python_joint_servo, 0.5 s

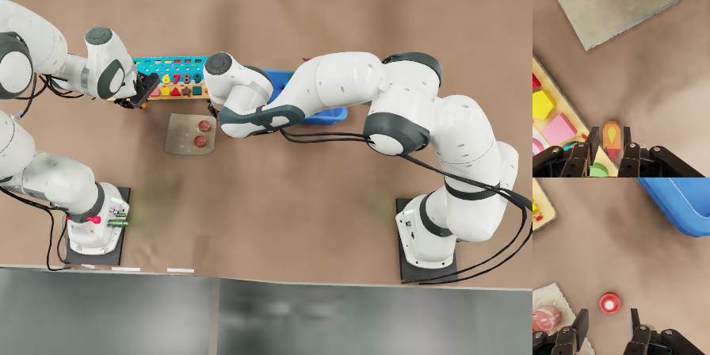R joints 65 40 2 -92 -3 133 94, 281 113 63, 0 0 -100, -43 -90 0, 49. L joints -13 5 -1 -159 0 164 106, 371 433 38, -1 0 -100, -87 49 1, 29. Camera -255 -27 1190, 30 1 -95, 4 -100 0
right.servo_j([1.128, 0.700, 0.040, -1.602, -0.060, 2.314, 1.636])
right.gripper.move(0.049)
left.servo_j([-0.228, 0.082, -0.023, -2.775, 0.003, 2.857, 1.851])
left.gripper.move(0.029)

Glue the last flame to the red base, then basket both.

right.servo_j([1.131, 0.781, 0.038, -1.576, -0.066, 2.369, 1.642])
right.gripper.move(0.048)
left.servo_j([-0.224, 0.162, -0.027, -2.770, 0.001, 2.942, 1.851])
left.gripper.move(0.028)
